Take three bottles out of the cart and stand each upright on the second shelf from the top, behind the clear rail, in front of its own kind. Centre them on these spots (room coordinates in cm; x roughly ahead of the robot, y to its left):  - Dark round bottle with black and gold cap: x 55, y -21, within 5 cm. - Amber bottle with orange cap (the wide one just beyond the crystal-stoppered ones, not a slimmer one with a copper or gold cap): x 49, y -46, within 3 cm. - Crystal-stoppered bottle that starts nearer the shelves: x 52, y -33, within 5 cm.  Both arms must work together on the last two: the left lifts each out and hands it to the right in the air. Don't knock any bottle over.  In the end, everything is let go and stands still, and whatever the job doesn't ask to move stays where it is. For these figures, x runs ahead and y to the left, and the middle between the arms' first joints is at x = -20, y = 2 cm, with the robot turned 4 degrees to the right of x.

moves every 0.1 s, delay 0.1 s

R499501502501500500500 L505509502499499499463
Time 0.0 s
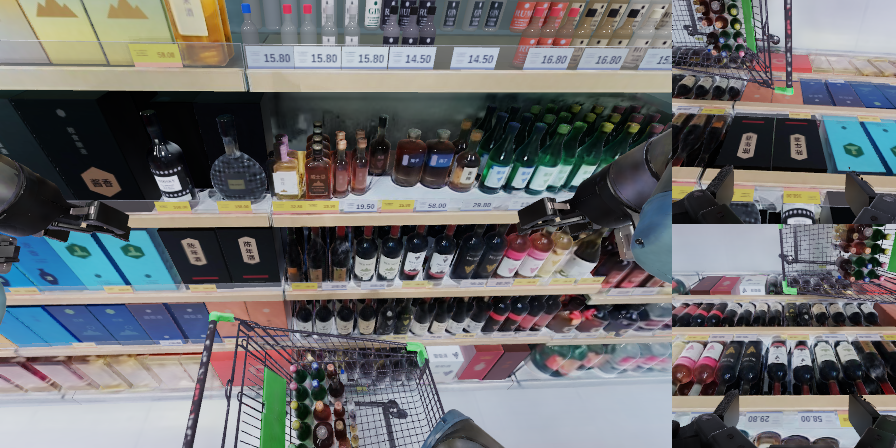C541 R592588347499587549400500498088 L406585339497587549400500494087

R498501503502500500500 L510518504498498499463
R497501505503500500500 L519535507497495498464
R496501505503500500500 L525544509496494498481
R495502506504499500500 L532557511495492497500
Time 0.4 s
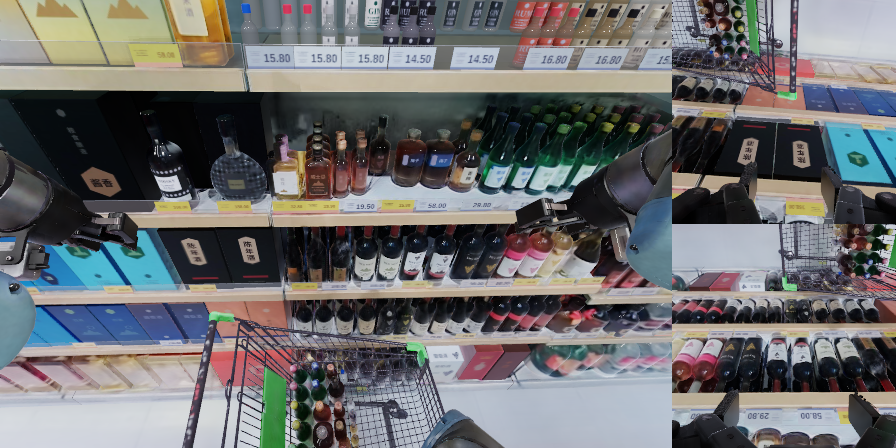C541 R591588348499586551400500498088 L412595341496588546401502489050

R494502507505499501500 L535561513494492496500
R493502510507499501500 L537567514494491496500
R493503511507500501500 L537566514494492496500
R492504512508499500500 L537567513494492497500
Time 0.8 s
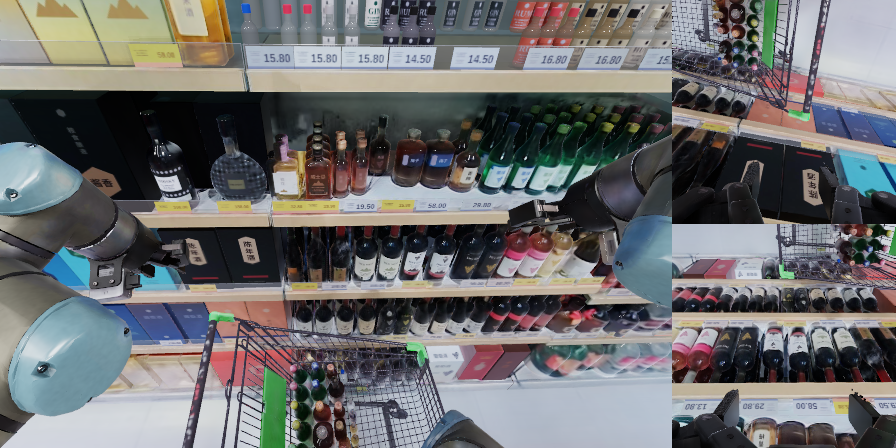C541 R589589352498582558400499497088 L425618346496592540402505479050

R491504513509499500500 L537566513494491496500
R490504515510499500500 L537567513494491496500
R489504516510499501500 L537567513494491496500
R488504516511499501500 L537567513494492496500
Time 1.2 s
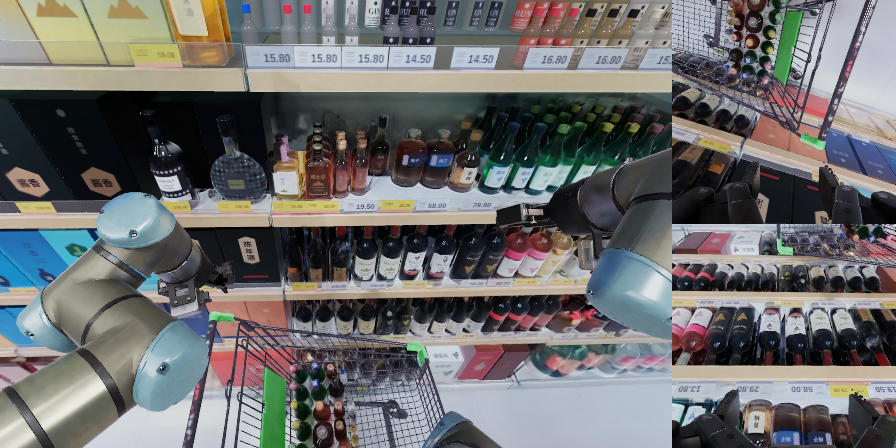C541 R585591357497573568400499496088 L440645351497595531406508466050

R488504516511499501500 L537566513494491496500
R488505516511499501500 L537567513494491496500
R488505517511499501500 L538567513494491497500
R489506517511499501500 L538567512494491497500
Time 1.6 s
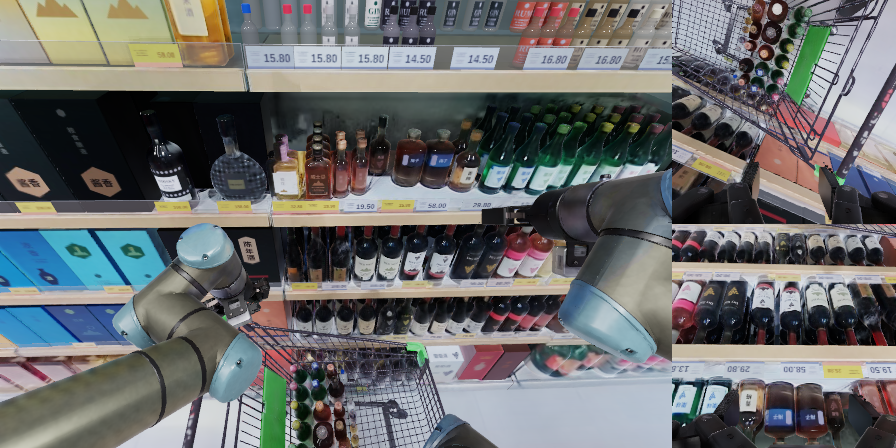C541 R581593363495564577400499495088 L452667356498597525410510456050

R489505517511499501500 L537567512494491496500
R489505517511498501500 L537566513494491496500
R488505517511498501500 L537566514494492496500
R488506516511499501500 L538566514494492496500
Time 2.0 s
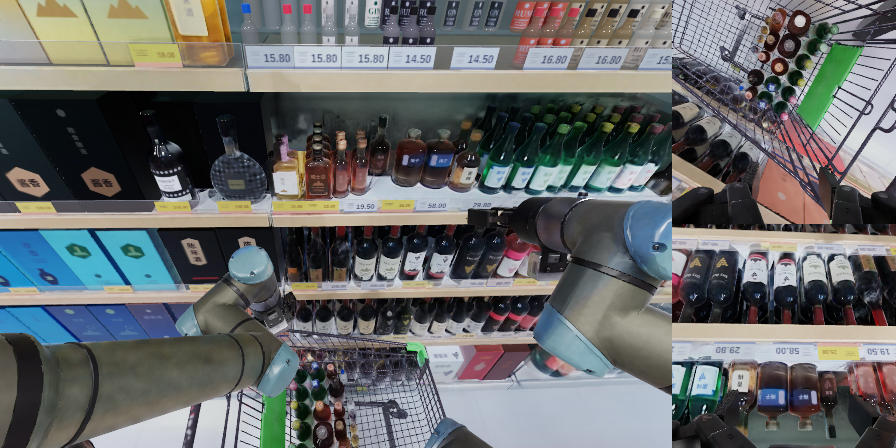C541 R577594369493552585400499493088 L465691360500598518416510446050

R488506516510499501500 L538567513494491496500
R489506516510499501500 L538567512494491496500
R489505516510499501500 L538567513494491496500
R489505515510499501500 L535567512494492496500
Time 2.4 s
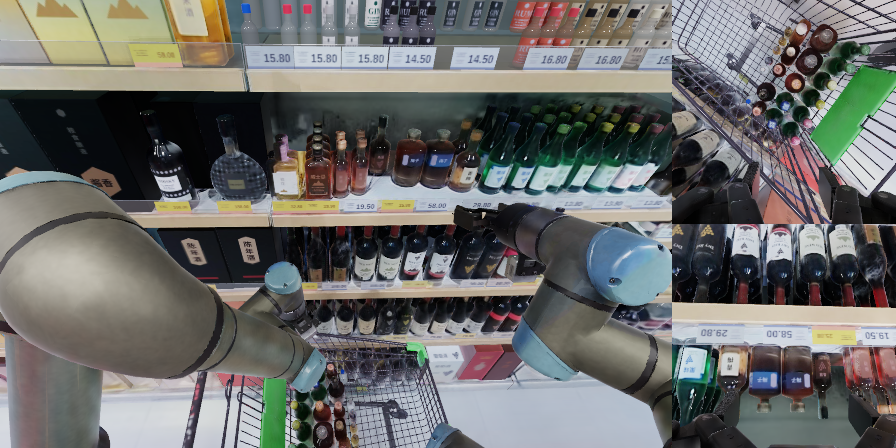C541 R573596375492539592400499492088 L480718366505599510425510435050

R490505515510499501500 L534568512494492497500
R491505514509499501500 L530570509495494497500
R491505513508499501500 L529572509496494497500
R492504511507499500500 L525573507497495498500
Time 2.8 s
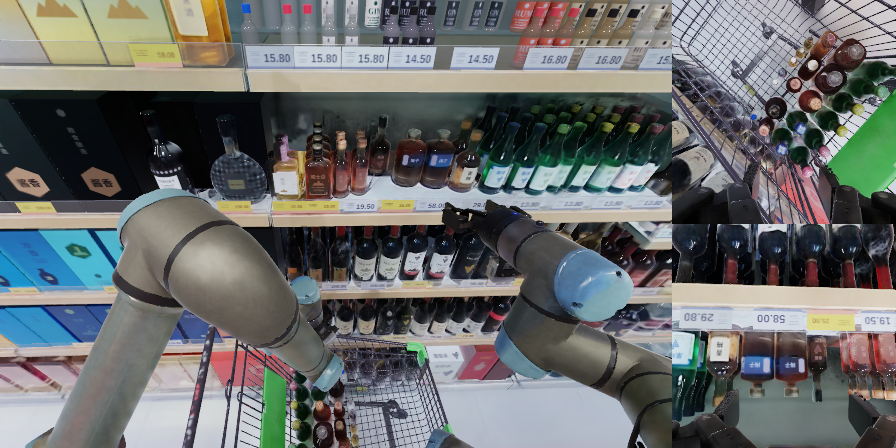C541 R570597380490529595400499490088 L490740369508600505430509429050

R493504510507499500500 L523574507497495498500
R494504509506500500500 L519575504497497499500
R494504509506500501500 L517576503498498499500
R494503508505500501500 L513574502
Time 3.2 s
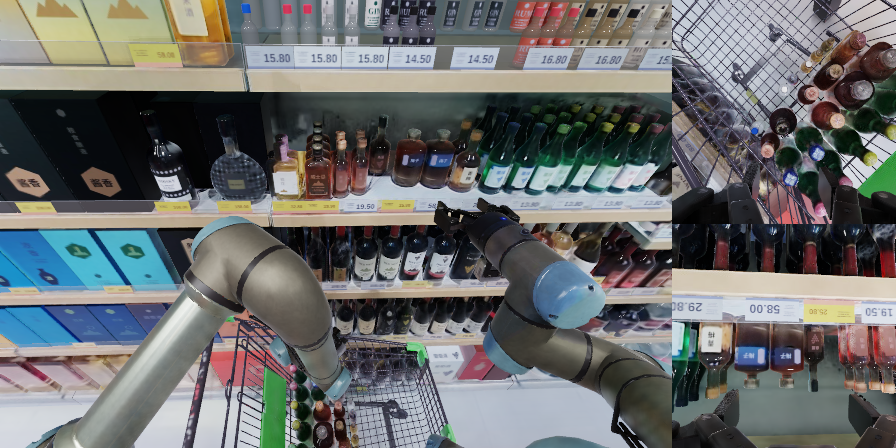C541 R567599384490520597401500490088 L498770372509600502434507426050

R495503507504499501500 L510572501
R496502505503499500500 L507562500
R497501505503500500500 L506553499
R497500504503500500500 L504537499
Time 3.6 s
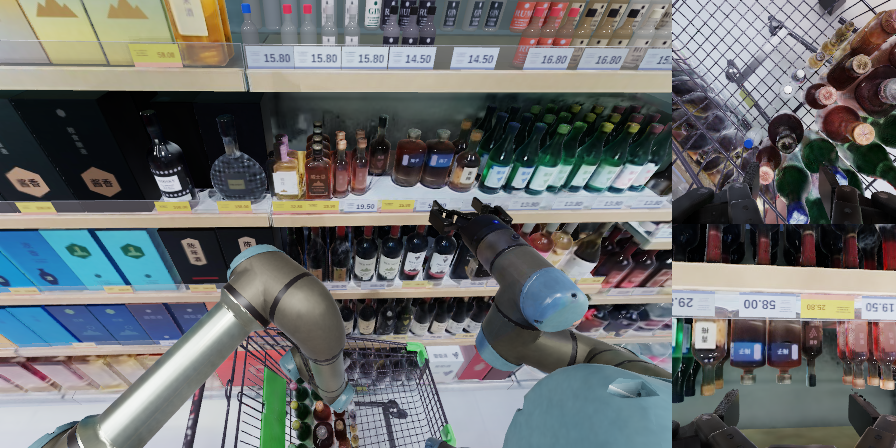C541 R566600385489516598401500489088 L501792372509600502434507425050

R497500504503500500500 L503528499
R498500503 L502514499
R498500502 L501507499
hold
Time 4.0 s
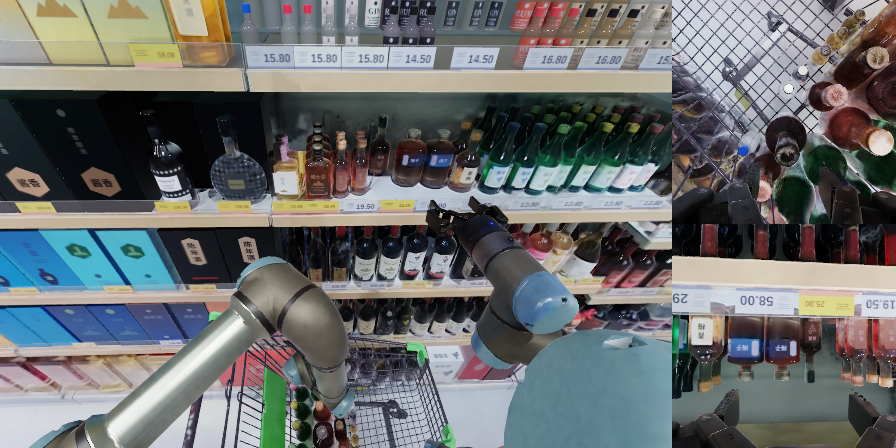C541 R565600386489514598401500489088 L501797372509600502434507425050

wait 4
L503511500499499499500
L505521499
L506530499
L504530498
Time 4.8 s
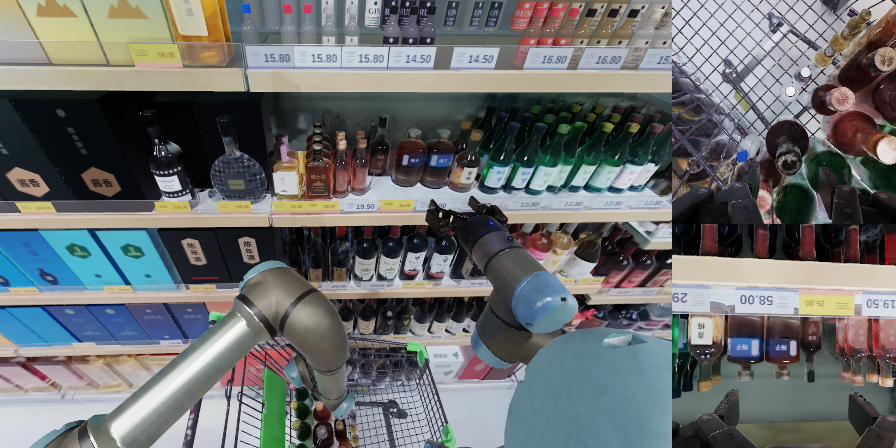C541 R565600386489514598401500489088 L503803372510599501434507425050

L504527499
L503524500
L501514500
L500506500
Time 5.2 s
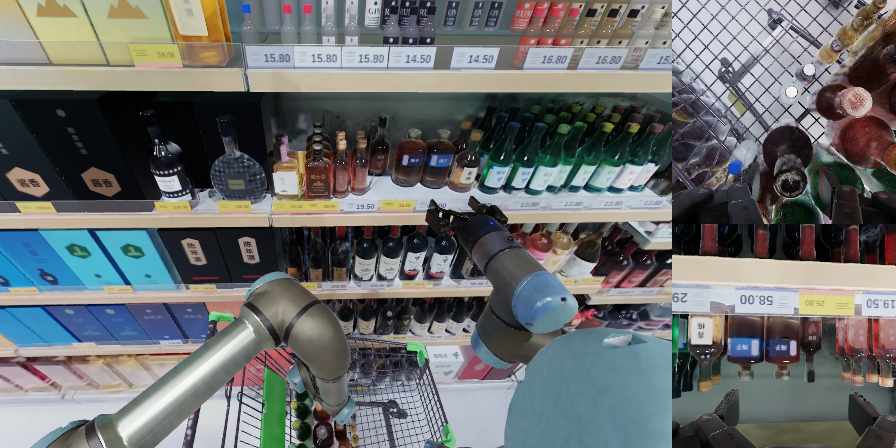C541 R565600386489514598401500489088 L504812372510599501434507425050

hold
hold
hold
L500500500500500500460
L500501500500500500460
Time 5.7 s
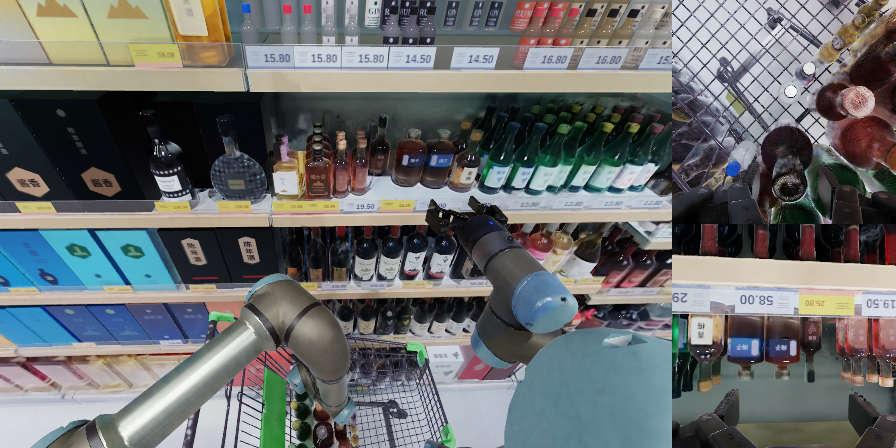C541 R565600386489514598401500489088 L504812371510599501434507425050

L500501500500500500460
L500501500500500500468
L500501500500500500477
L500501500500500500477
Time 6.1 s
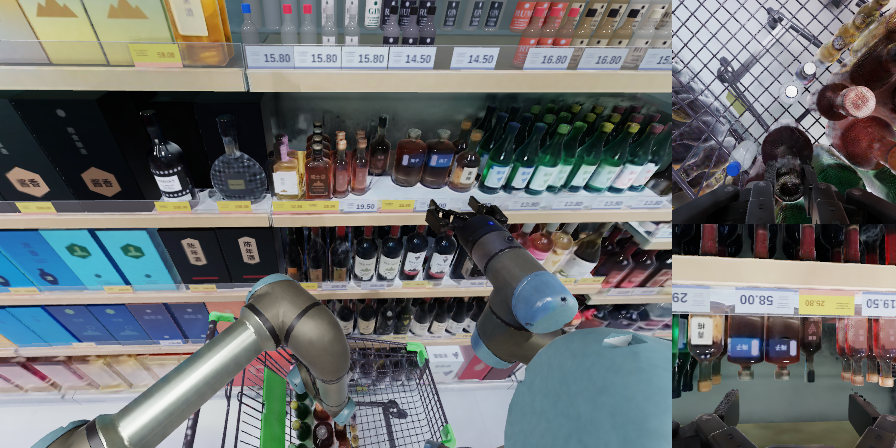C541 R565600386489514598401500489088 L504812372510599501434507425023

R498501499500499500463 L499492500500500500478
R496501498500499501463 L498482499
R493502497500498501464 L497466500
R493503497500498501482 L498456502
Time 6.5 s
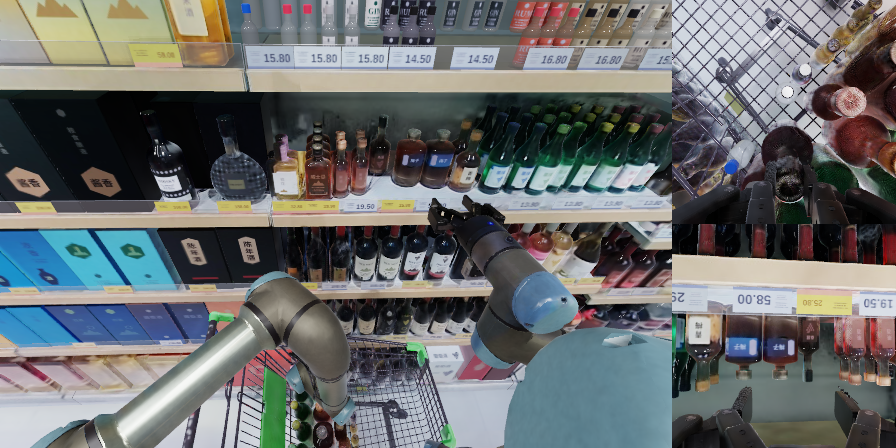C541 R564600386488514598401499488054 L503807371510600500434507425023

R489504496501497500500 L495441502
R487505495501497500500 L494430502
R484506493501496500500 L493421502
R483506493501495501500 L494420502
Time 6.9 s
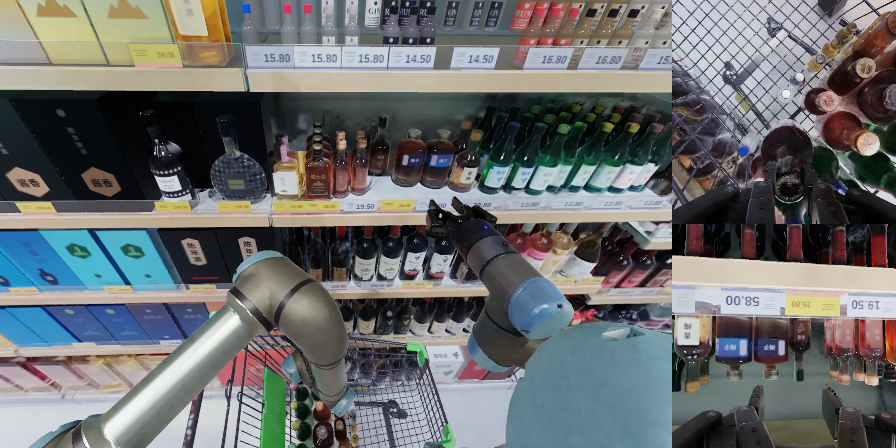C541 R559601384483512598401500483050 L501781371510600500434507425023

R480507492501494501500 L493420502
R478507491501494501500 L492420502500501500490
R476507490501494500500 L491419503500503501490
R475508490501494501500 L490419504500504501490
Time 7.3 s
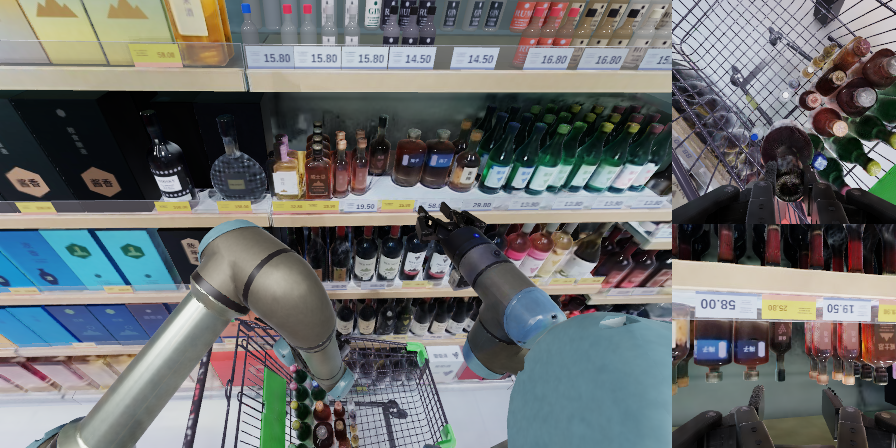C541 R552603382477510597403499477050 L498756371509600500433506426023

R474508490501493501500 L490420506501504501490
R474509489502493501500 L490420505501503501490
R474508489502493501500 L490420505501504501490
R474509489502493501500 L489420505500504501490
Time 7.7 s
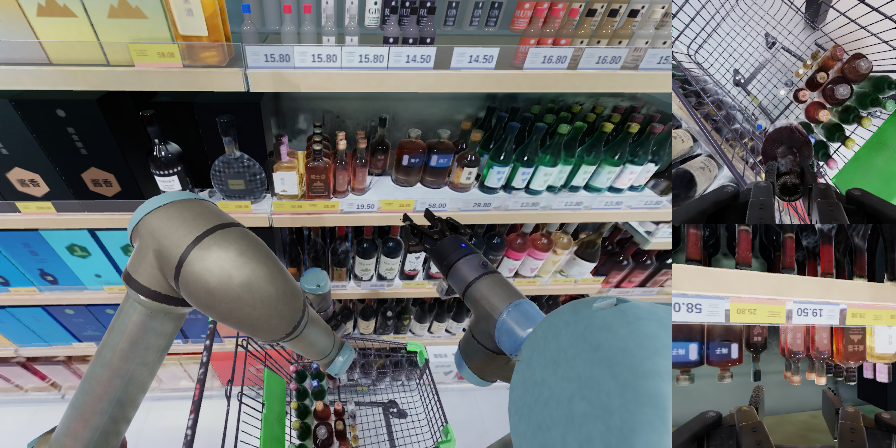C541 R542606377468507594405499468050 L494723372507600500429505430023

R474508490501493501500 L489420505500504501490
R474509490501493500500 L489420504501504502490
R474508490501493501500 L490419505501504501490
R474508489501493501500 L490420505501504501490
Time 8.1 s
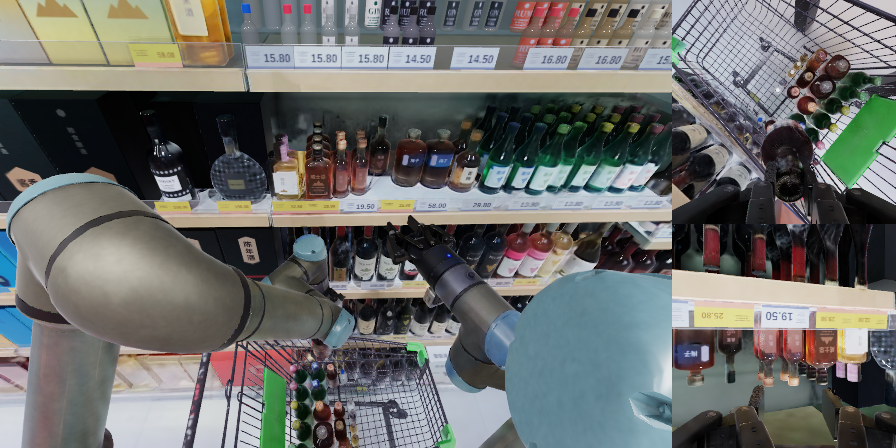C541 R534608375461506592408499461050 L490699373505600500426503433023

R475508489501493501500 L490419506500504501490
R476508490502494500500 L490420505501504501490
R479507491502494501500 L489419506501504501490
R479506491501495501500 L489420504501504501490
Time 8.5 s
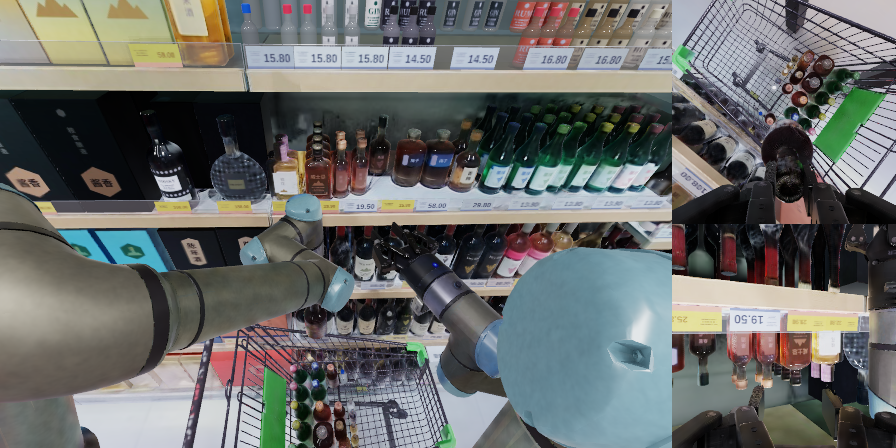C541 R525611371453503588411499453050 L487670375503600500423502437023

R482505492501495501500 L492419505500504502490
R482505493501495500500 L494419505500504502490
R485505494501496500500 L503419506501504501490
R485504494501496500500 L509421506501503501490
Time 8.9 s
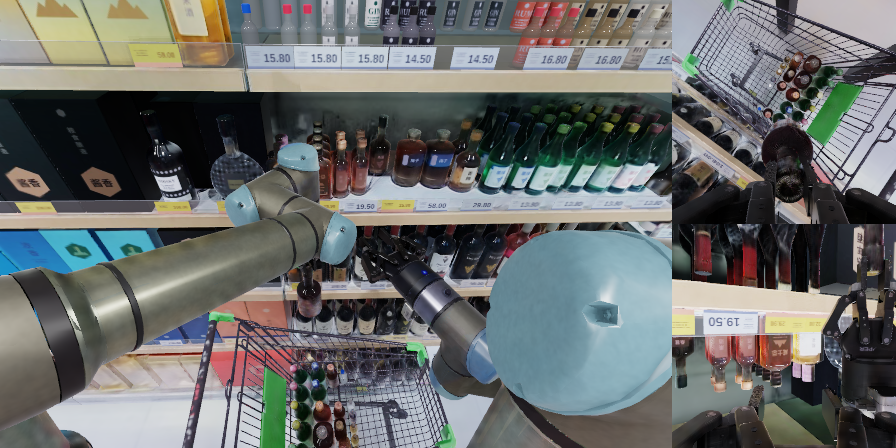C541 R519612368448502585415499448050 L484641376501600499419500441023

R488504495501497500500 L523426506
R489504496500497501500 L531431506500502500490
R491503496500497501500 L536447506
R492502497 L535458505
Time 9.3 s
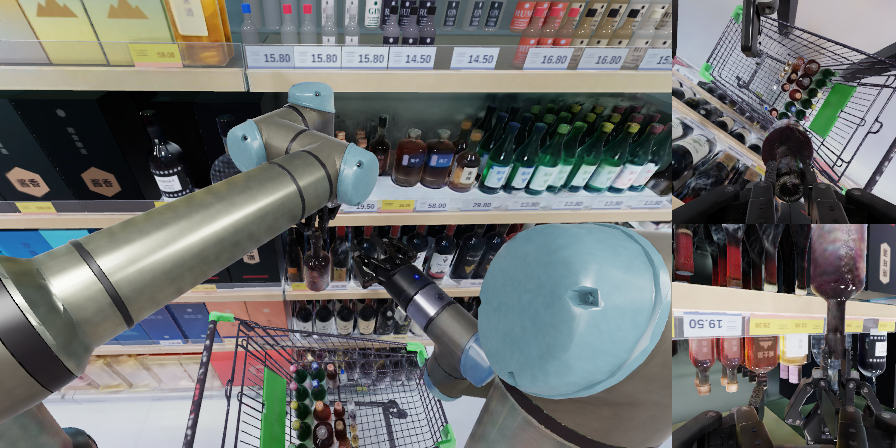C541 R515614367445501584416499445050 L494616378500600500418500443023

R494502498 L528473504
R494502498501499500500 L522480503
R497501499 L511491501
L505496500
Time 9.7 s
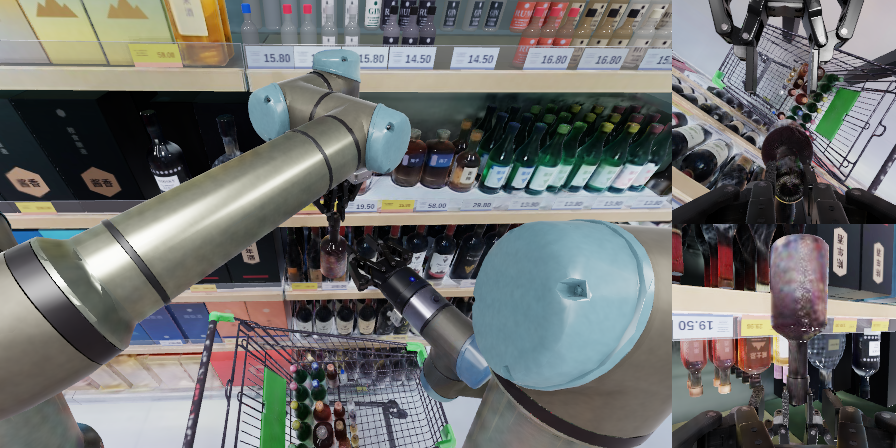C541 R513614366444500583417500444050 L503609380500600500418500443023

hold
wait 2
R495500506
R490501512
R481503523
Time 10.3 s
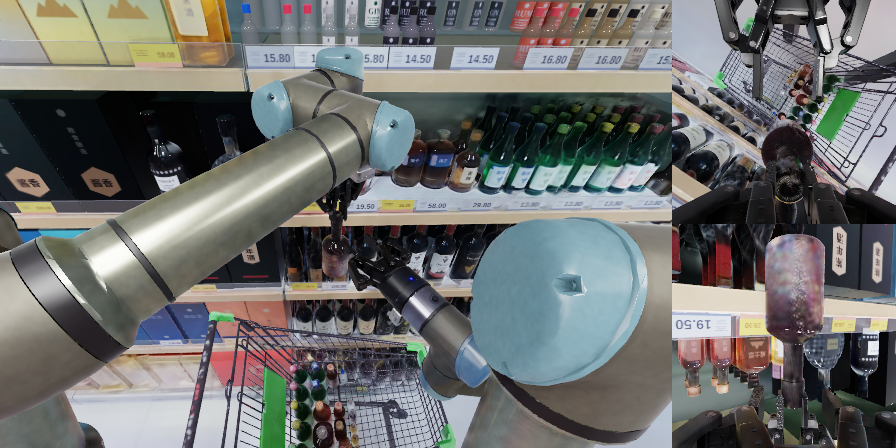C541 R511614368443500582418500443050 L503609379500600499418500443023

R477504528499499499500
R476503530
R480503526
R485502521
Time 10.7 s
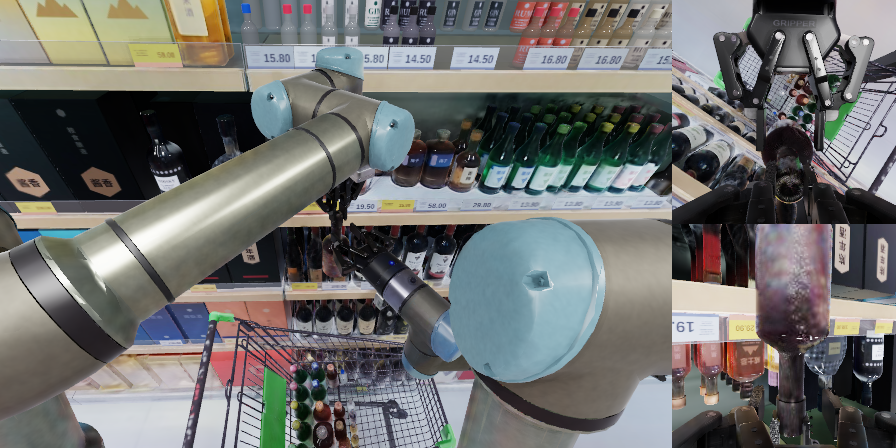C541 R502615379443501582418500443050 L503609379501600500418500443023

R488502517
R494501510
R497502504
hold
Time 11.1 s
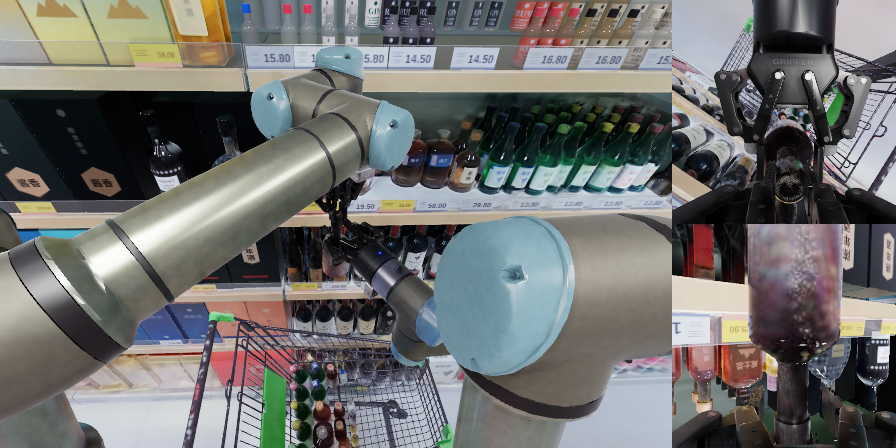C541 R500615382443501582418500443050 L503609379501600500418500443023

hold
R500501501500500500460
R500501501500500500460
R500500501500500500460
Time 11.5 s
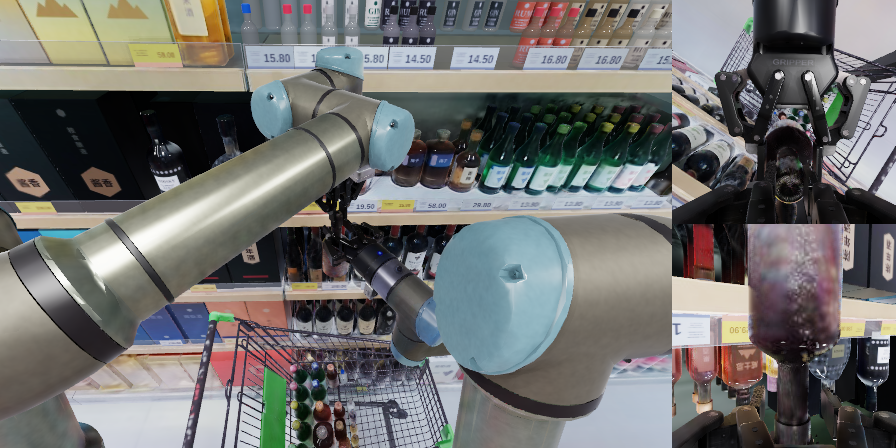C541 R500615382443501582418500443032 L503609379501600500418500443023

R500500500500500500469
R499500500500500500476
R499500500500500500477
R500500500500500500477 L500499500500500501532
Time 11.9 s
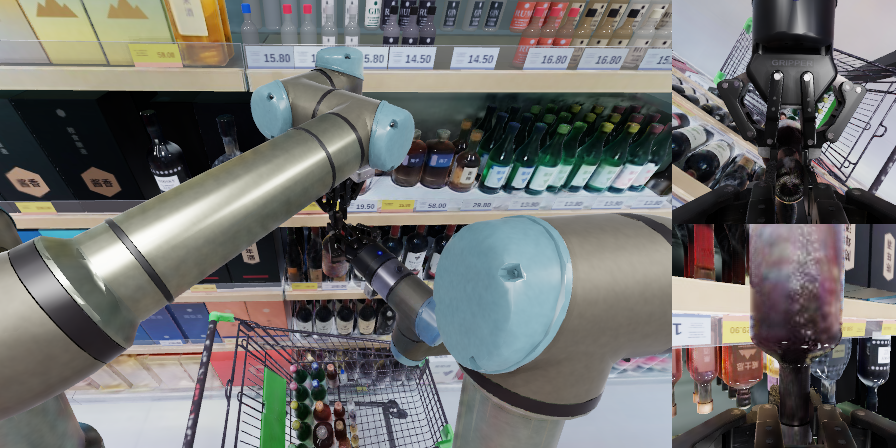C541 R500615383443501582418500443024 L503608379501600500418500443023

L500499500500500501532
L500490500500500501532
L500483500500500500522
L488475492500500500509
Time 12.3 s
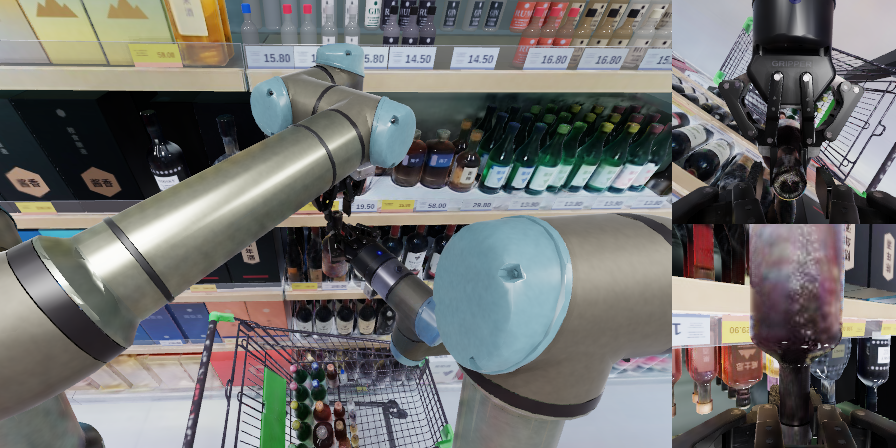C541 R500615382443501582418500443024 L503605379500600500418500443055

L476474483
R504500501 L455483469
R506499501500501500490 L444494462
R513497503500503500490 L443519460
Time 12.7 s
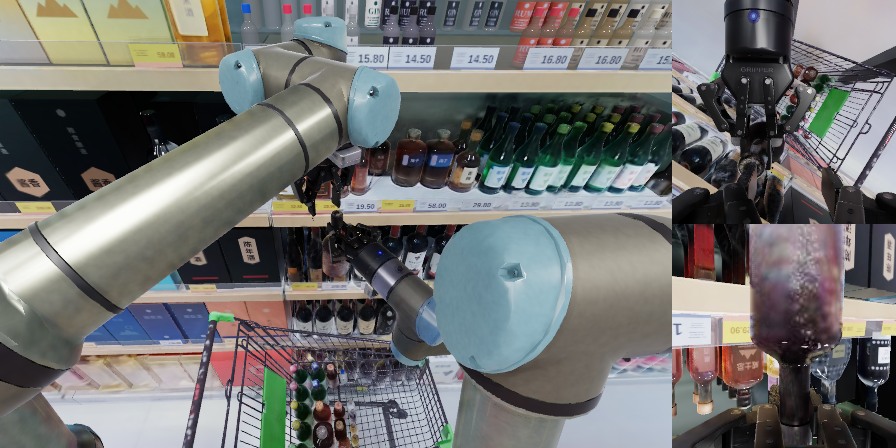C541 R502615383443501582418500443024 L487599368500600500418500443055

R516495503500504500490 L451535463
R524493506501504500490 L473558475500500499500
R526491506501504500490 L488568484
R531485507501505500490 L501576493
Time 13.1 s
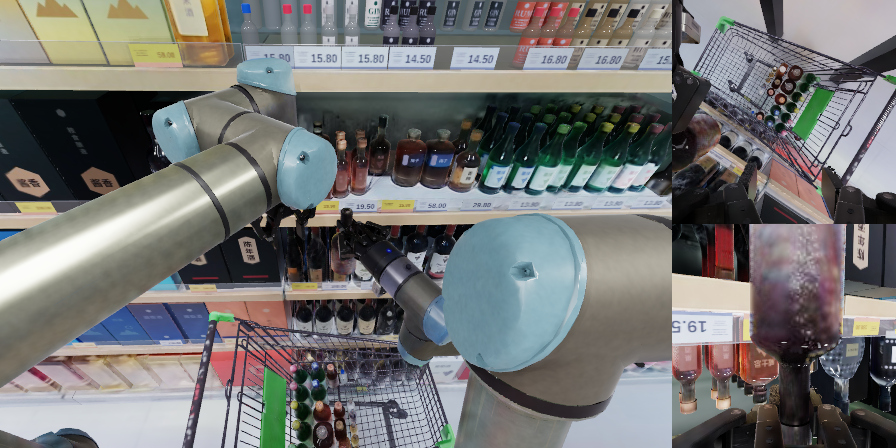C541 R509614385447500585415500447024 L477616360501600500418501443055

R532481507500506500490 L502576493500500499500
R533476508500506500490 L504576494
R531473508500506500490 L504577493500500498500
R530470508500506500490 L504577493
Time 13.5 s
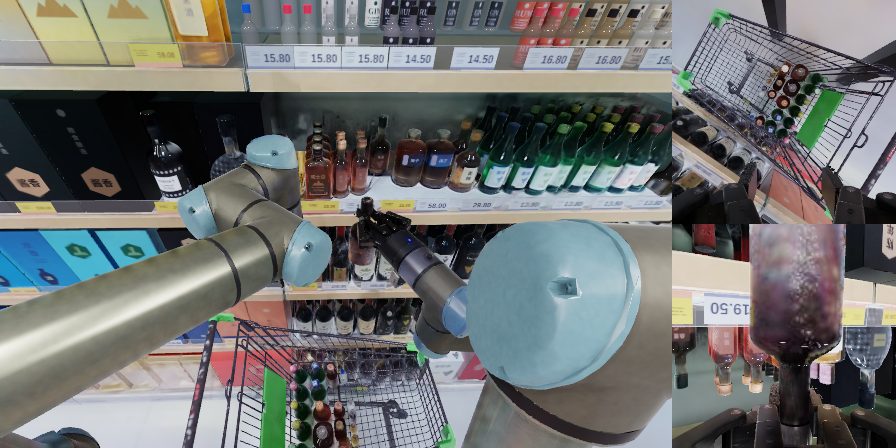C541 R520606388453501589411500453024 L478643358503600501418503443055

R529469508501506500490 L504578493
R529469508501505500490 L504578494500500500500
R529469508501505500490 L504578494500500499500
R529469509500506500490 L503578493
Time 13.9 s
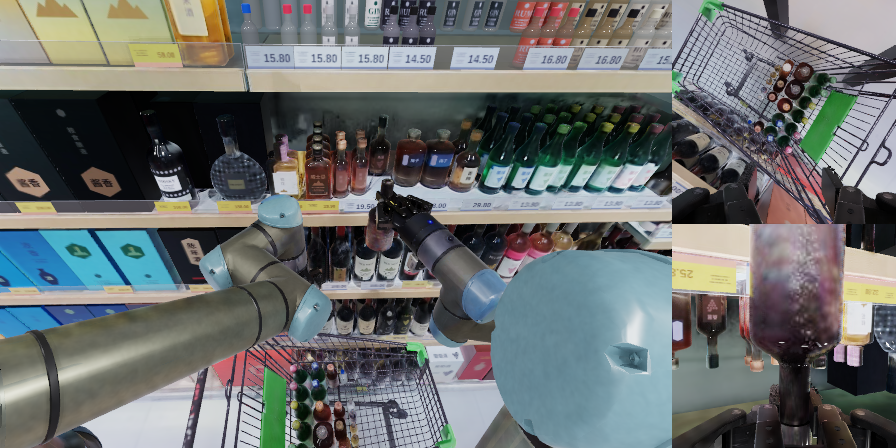C541 R531596391460501592408500460024 L480671356505600502418505443055

R529469510500506500490 L503578493499500499500
R526471516501506500490 L503578493
R524472522501505500490 L503577493500500499500
R516479531501505500490 L503577492
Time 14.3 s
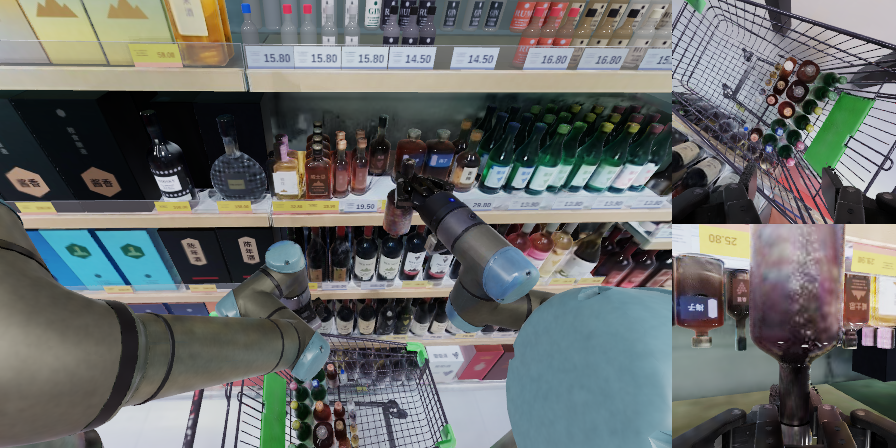C541 R540585396466500594406500466024 L482698354507600502418506443055

R513484536500504500490 L503578492500500499500
R504492540 L504578493
R501495541500502500490 L504578494499500499500
R496499542 L504578495
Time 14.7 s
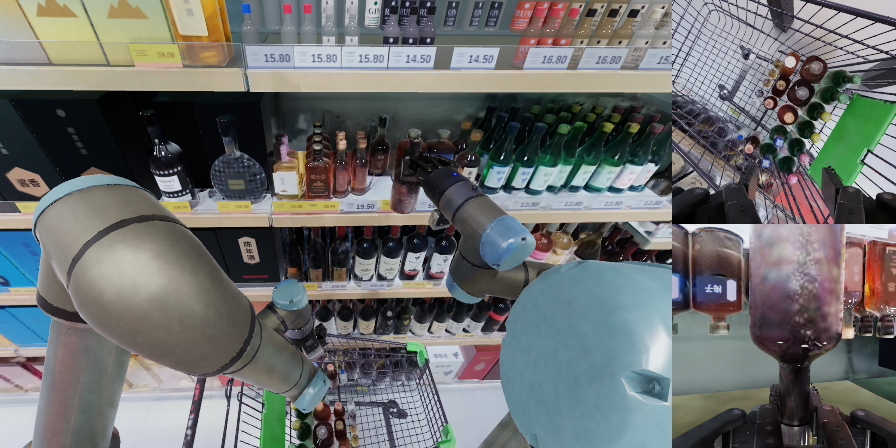C541 R543581410470500595405500470024 L483726352508600502418508443055

R496499542500502500490 L504578495
R496500540 L504578496500500500500
R496500539500502500490 L505578496
R496499535 L505578497
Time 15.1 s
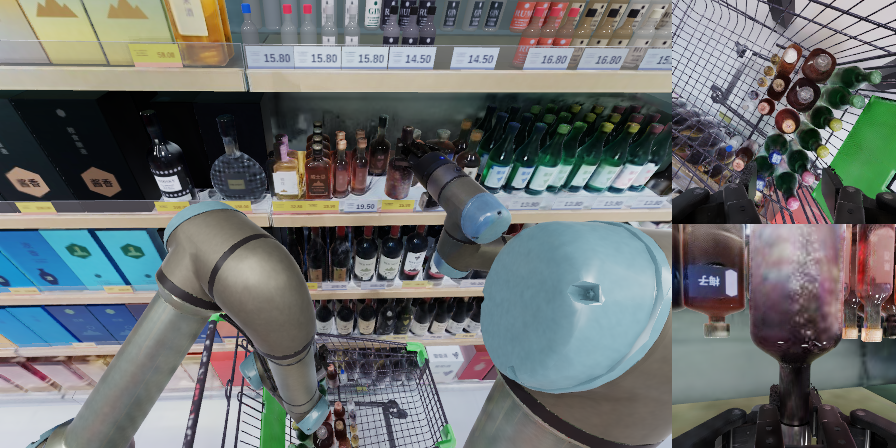C541 R542581424472500596404500472023 L485754351509600502418509443055

R496499533 L505578497
R497499528 L505575498
R497500526500501500490 L505573499500500500500
R498500520 L505562499
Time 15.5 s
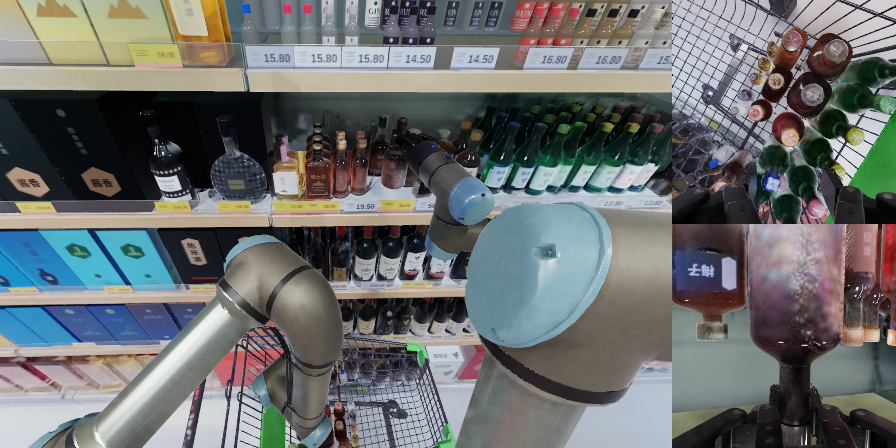C541 R541581436473500596404500473023 L488784351509600502418509444055

R498500518 L503554499
R499499513 L502538498
R498499511 L501529498
R499499505 L500515498
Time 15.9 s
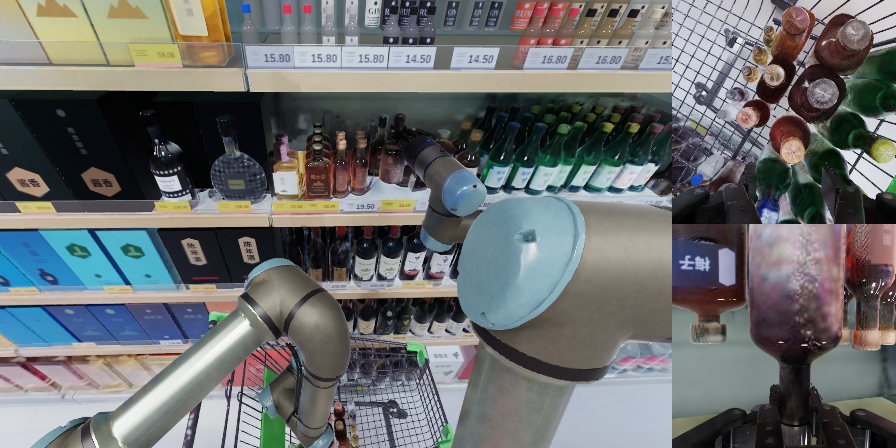C541 R541581441474500596404500474023 L489796351510600502418509444055

R499499502 L499507499
L498502499
L499502499
L499502499
L498502498
L498502498
L498502498
L498502498
L498502498
L499501499
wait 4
R500509500 L500508499
R500518501 L500515498499500500500
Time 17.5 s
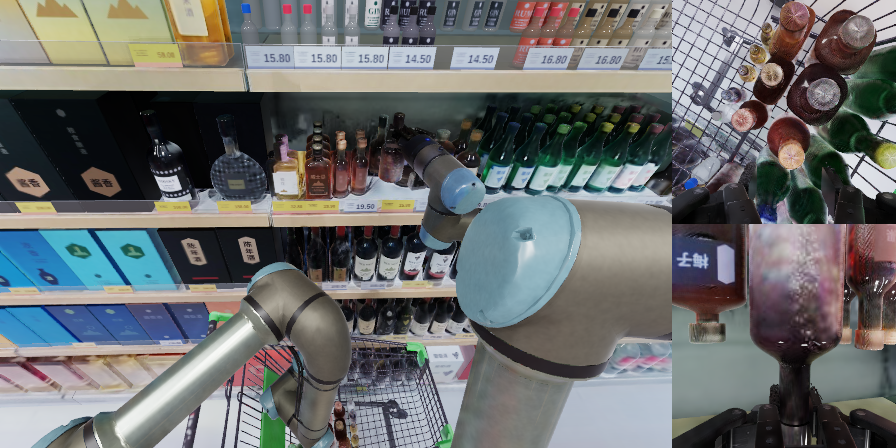C541 R541581441474500596404500474023 L489798350509600502418509443055

R500530501500501500490 L501525498
R500536501 L501529497
R500532500 L501529498
R501525501 L502525499
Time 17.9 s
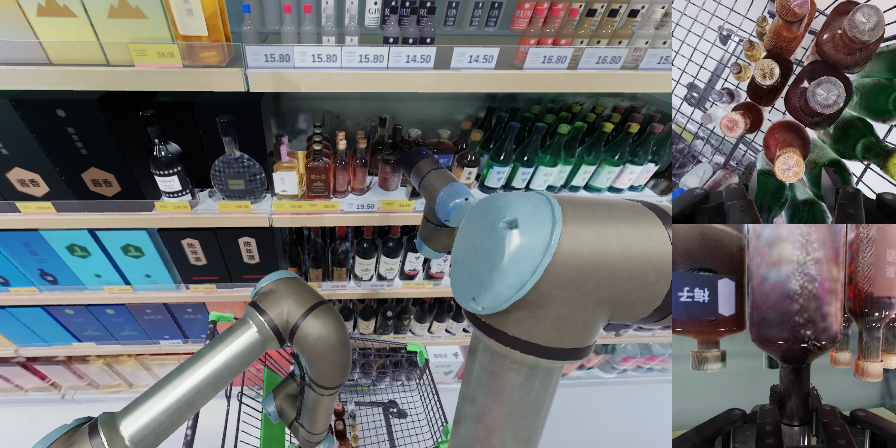C541 R541592441475500597403500475023 L489808349509600501418508443055

R501518501 L502520500
R500517501 L501518500
R500511500 L501510500
R500507500 L501504500
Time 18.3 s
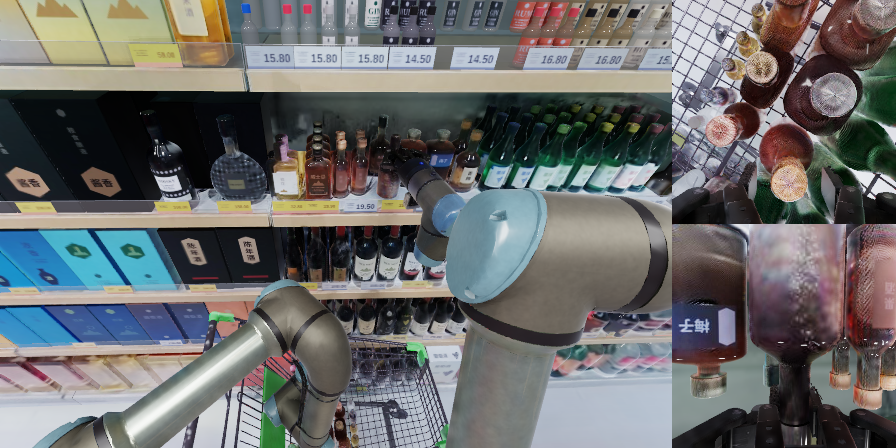C541 R541597441475500597403500475023 L490814350509600501418508443055

R501503500
R501503500
R501503501
R500503501
R500502501
R501502501
R501502501
R501502500
R500502500
R500502500
hold
R501503501500500500528 L500501500500500499460
R501503501500500500527 L500502500500500499460
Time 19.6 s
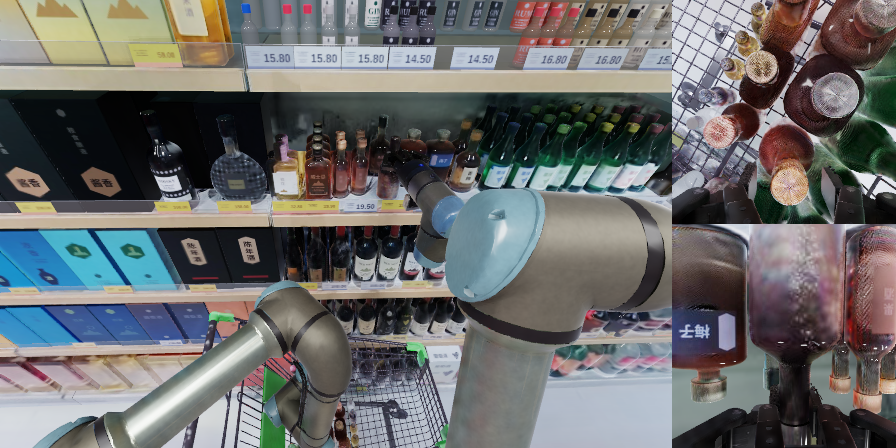C541 R541597441475500597403500475029 L490814350510600501418509443045

R501503501500500500527 L499502500500500500460
R500503501499500500517 L498502500499500500464
R500503501 L498499500499500500475
R501503501 L499499501500500500476
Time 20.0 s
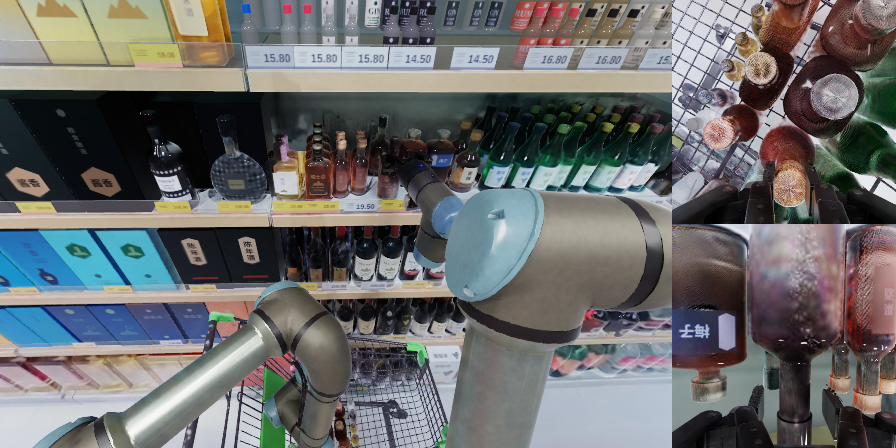C541 R541597441475500597403500475051 L490814350510599500418509443025

L499499500500500501476
hold
hold
hold
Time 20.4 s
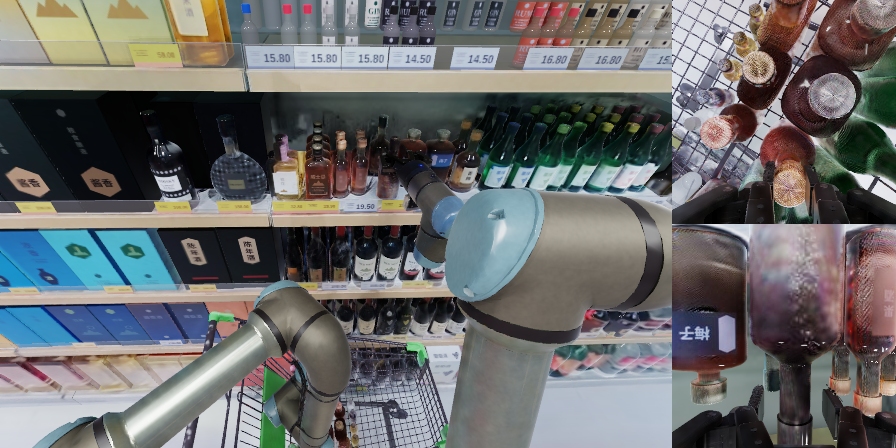C541 R541597441475500597403500475051 L490814349509600500418508443025

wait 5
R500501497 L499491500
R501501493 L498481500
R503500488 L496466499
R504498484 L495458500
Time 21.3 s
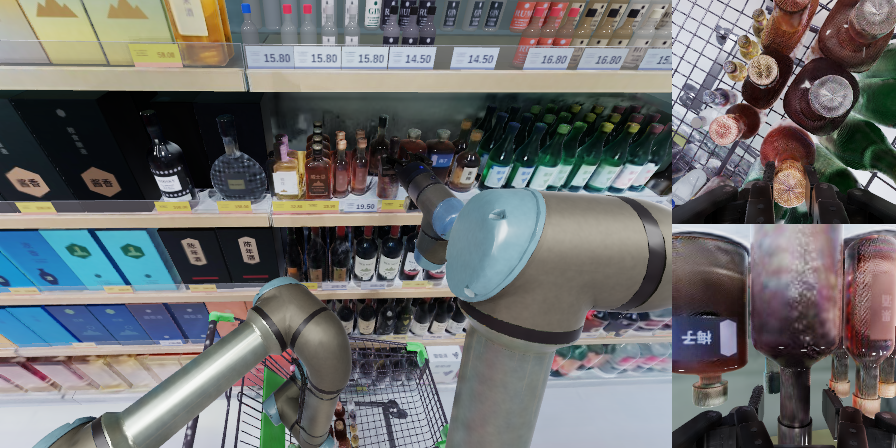C541 R541598439475501597403500475051 L489808349509600500418508443025

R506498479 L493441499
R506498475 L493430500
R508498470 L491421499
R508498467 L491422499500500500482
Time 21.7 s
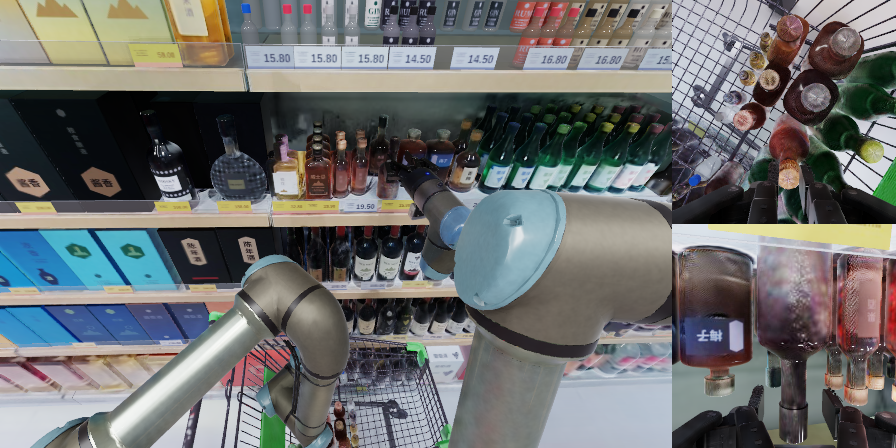C541 R544598431474501597403500474051 L487784349510600501418508443012

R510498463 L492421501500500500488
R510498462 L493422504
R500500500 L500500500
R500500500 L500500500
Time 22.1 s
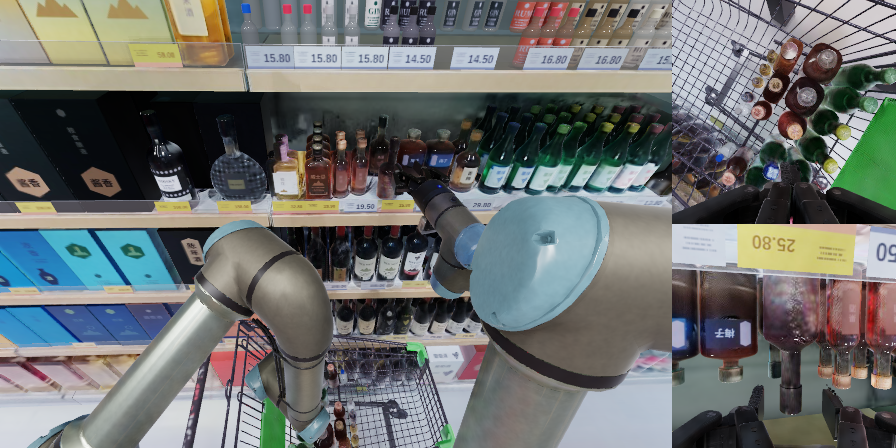C541 R547598420475501597403500475051 L485760351510599501418509443001

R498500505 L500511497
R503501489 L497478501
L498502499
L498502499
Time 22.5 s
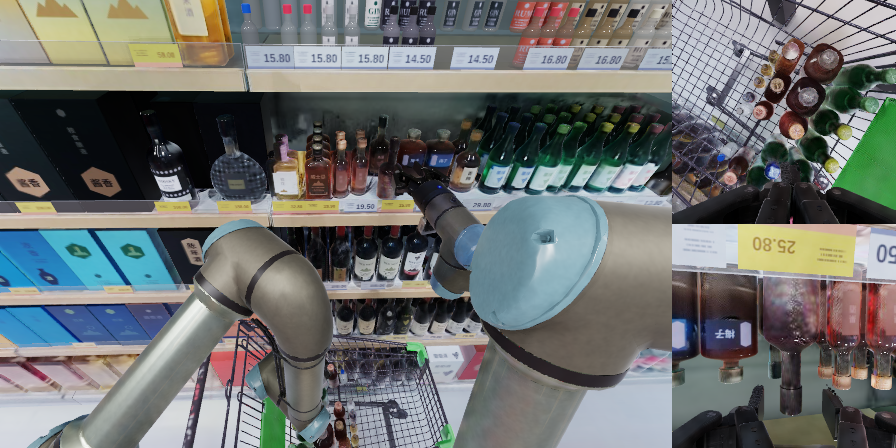C541 R546598421475501597403500475051 L486762350510600501418509443001

L498502498
L498502498
L498511498500500500540
L498519497500500500540
L498538495500500500540
L498549494500500501539
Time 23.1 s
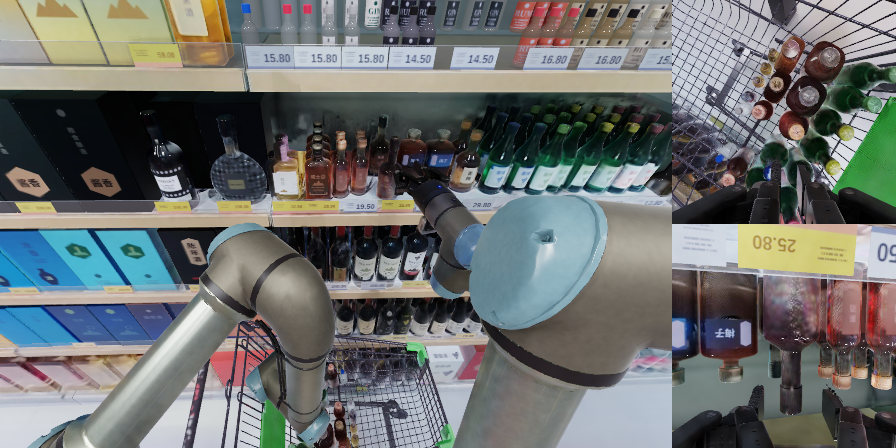C541 R546598421475501597403500475051 L486770350510599501418509443034

L497562493500500501527
L497564493499500501514
L497558493
L498549493
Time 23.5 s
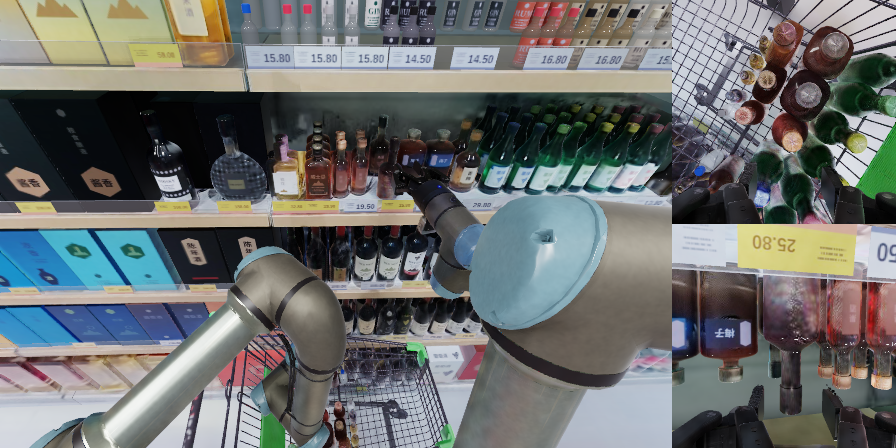C541 R546598421475500597403500475051 L485791348509600501418508443055

L498535494
L498527495
L498514497
L498507498
